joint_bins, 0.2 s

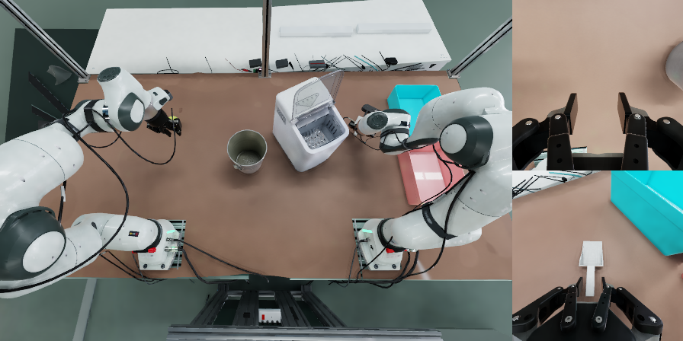R joints 5 21 -6 -134 -86 167 117, 546 -514 40, 39 -26 -88, -55 -84 0, 44. L joints -5 -19 -5 -144 -12 126 -4, 417 413 262, 0 -14 -99, 1 -99 14, 45. Camera -31 43 1066, 32 1 -95, 0 -100 -1

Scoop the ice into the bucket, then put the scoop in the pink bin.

128 129 128 129 127 128 129 126 130 127 131 128 130 127 132 128
